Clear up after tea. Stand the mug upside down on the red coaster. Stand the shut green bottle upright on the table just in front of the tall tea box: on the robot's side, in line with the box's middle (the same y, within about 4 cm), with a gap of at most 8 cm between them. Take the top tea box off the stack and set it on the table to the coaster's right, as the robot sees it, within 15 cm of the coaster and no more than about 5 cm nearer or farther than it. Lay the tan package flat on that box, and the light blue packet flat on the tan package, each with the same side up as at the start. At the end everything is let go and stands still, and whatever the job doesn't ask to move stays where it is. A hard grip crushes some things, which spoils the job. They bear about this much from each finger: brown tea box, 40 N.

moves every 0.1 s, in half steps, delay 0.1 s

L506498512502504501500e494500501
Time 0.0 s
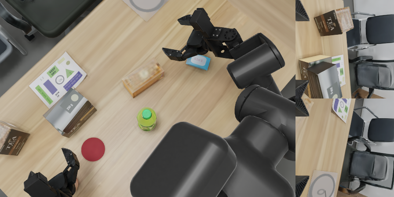C577 R513723361428558538545498589108e601710274 L421725262453558566579496561109e490712161

L521492540506516502500e480500499
L548484577510532503500e458498497
L576482603512548504500e438496496
L607486613511560506500e427490495
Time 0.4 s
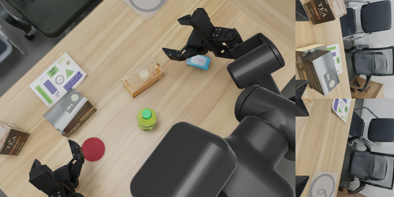C577 R513723361428558538545498589108e601710274 L428723272463554576588494547109e485712160

L637496601509568508500e421484493
L660512579505576507500e421478490
L671536543497578507500e422474491
L664552507492574509500e428470490
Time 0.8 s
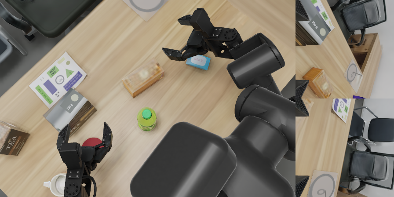C577 R513723361428558538545498589108e601710274 L456723291503548587600498498109e470708159

L652560474489568507500e439466486
L626564453488560506500e449468487
L590554449488546506500e462474490
L552538465490526502500e475484495
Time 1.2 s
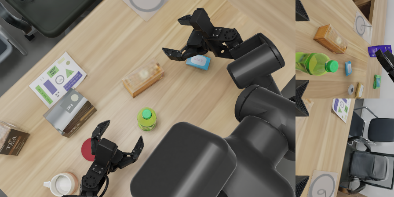C577 R513723361428558538545498589108e601710274 L484734286539555574588501453109e458703156

L521514486497510500500e490494500
L504504495
hold
hold
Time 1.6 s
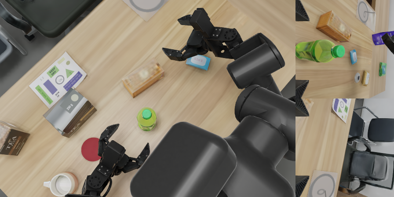C577 R513723361428558538545498589108e601710274 L489737283544557570585500447109e456701156

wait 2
L510518516
L522534536
L532538546
L532536546
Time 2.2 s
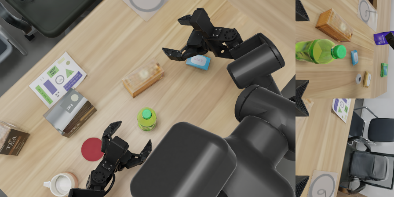C577 R513723361428558538545498589108e601710274 L491742287544557569585500447109e457704160

L530536545
L532536546
L527530537
L522524530
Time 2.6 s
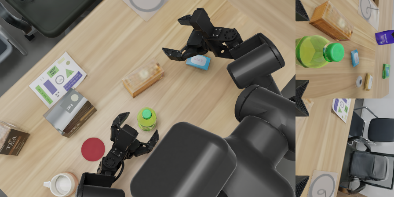C577 R513723361428558538545498589108e601710274 L497750296544557569585500447109e460710169

L514516521
L509508515
L504502508500500500460
L503498505500500500460
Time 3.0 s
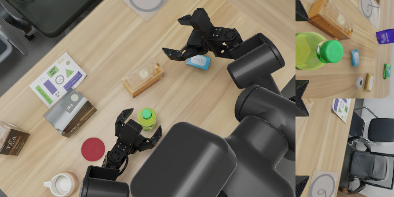C577 R513723361428558538545498589108e601710274 L499753299544557569584500446107e462712172

L502498504500500500460
L500496503502500501460
L500498503502500501460
L502498501500500500460
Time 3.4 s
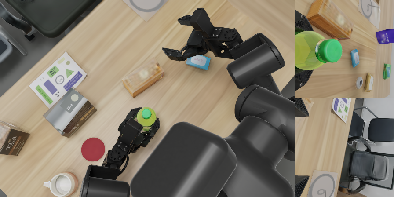C577 R513723361428558538545498589108e601710274 L500753299544557569584500446067e462712173

L502498501500500500460
L500498500500500500460
L500494500
L502490501
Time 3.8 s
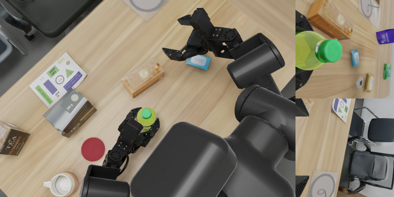C577 R513723361428558538545498589108e601710274 L500753299544558569585500447067e462712173

L502472501
L500456503
L501436506
L501426506
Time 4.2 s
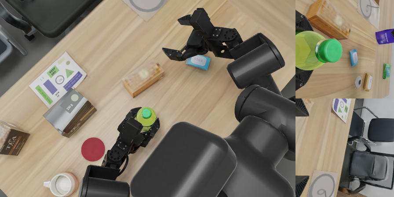C577 R513723361428558538545498589108e601710274 L499748299544558568585499447067e461712174

L503448505
L501476506
hold
hold
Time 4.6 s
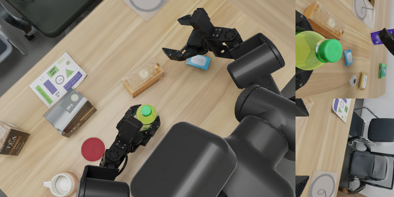C577 R513723361428558538545498589108e601710274 L499740299544558569585500447067e461712175

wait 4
L478498482501492498490
L454500465500484500490
L447508457499482502490
L448504456500482500490
L444504455498482499490
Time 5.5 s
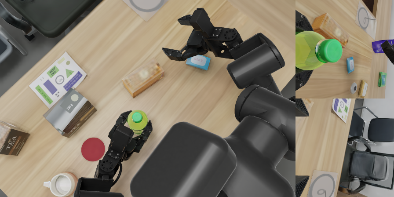C577 R513723361428558538545498589108e601710274 L491740294536557574590500455067e462710166

L440506454498480499490
L461504471500488500490
L461506471499488502490
L450502467500484500490
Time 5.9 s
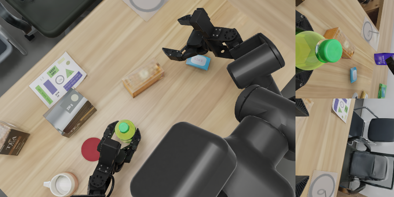C577 R513723361428558538545498589108e601710274 L481740287528557577594500466067e466705155

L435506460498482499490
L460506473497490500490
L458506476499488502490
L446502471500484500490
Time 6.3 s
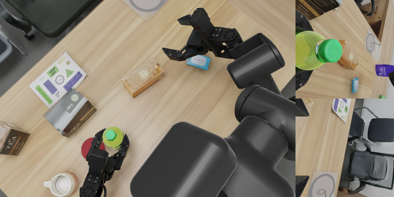C577 R513723361428558538545498589108e601710274 L471740281521557580597500475067e468701148

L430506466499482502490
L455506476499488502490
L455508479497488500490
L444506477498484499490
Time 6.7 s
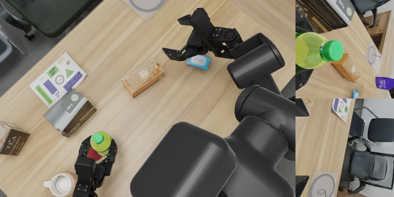C577 R513723361428558538545498589108e601710274 L460740276512557581599500485067e472698144

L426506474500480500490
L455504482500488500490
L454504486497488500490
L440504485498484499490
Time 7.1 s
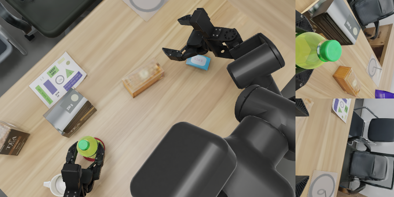C577 R513723361428558538545498589108e601710274 L449741273504557582600500495067e475698142

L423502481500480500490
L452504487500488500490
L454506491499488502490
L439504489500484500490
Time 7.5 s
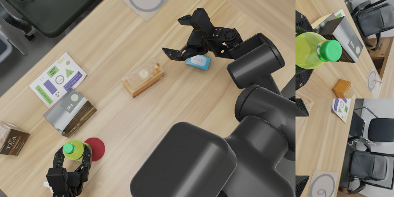C577 R513723361428558538545498589108e601710274 L438741270496557582600500506067e476699143

L422502488500482500490
L449502492500488500490
L449500492499488502490
L437502492500484500490
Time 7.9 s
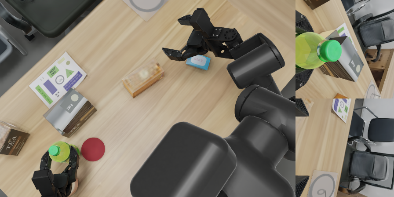C577 R513723361428558538545498589108e601710274 L427741268488557581599500515067e477701146

L421502490500480503490
L451502494500488500490
L451500494500488500490
L437502492500484500490
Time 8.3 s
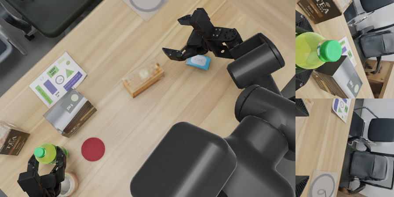C577 R513723361428558538545498589108e601710274 L415741267479557579597500525067e476704149

L421502490500480500490
L451500494500488500490
L451500494499488502490
L438504491500484500490
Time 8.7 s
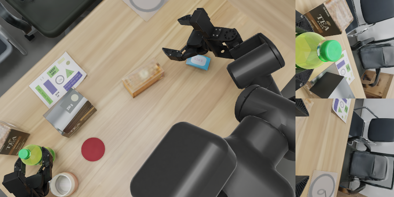C577 R513723361428558538545498589108e601710274 L404742265471557577594500535067e474707153

L429502492500484500490
L451502494500488500490
L470516496500494500490
L481530498
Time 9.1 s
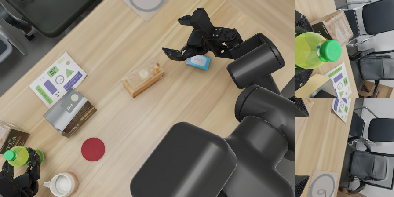C577 R513723361428558538545498589108e601710274 L393742264464557574590500544067e471708157

L485532496499498502490
L488524498
L491522498500498500490
L494520498
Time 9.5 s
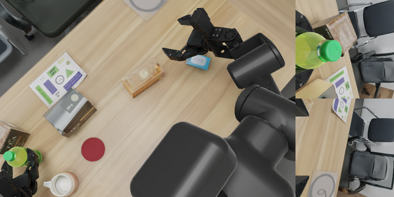C577 R513723361428558538545498589108e601710274 L390748264463557573589500545067e471709158

L494514498
L494514498
L493514499500498500490
L493514499
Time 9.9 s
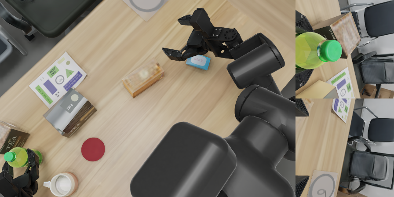C577 R513723361428558538545498589108e601710274 L389750264463557573589500545067e472709158

L494510498
L498510496
L501510496
L501510496
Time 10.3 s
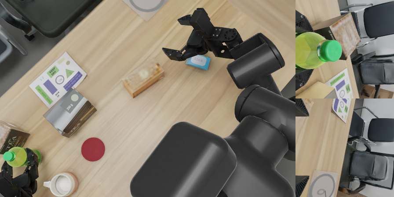C577 R513723361428558538545498589108e601710274 L388751264462556574589500546067e472709159

L501510496
L501508496
L501508496
L501508496
L500508497
L500506497
L501506496
L501506496
L501506496
L501508496
L501508496
L501506496497498500530
L501506496497498500530
L503504497498500499526
L499492504503502500512
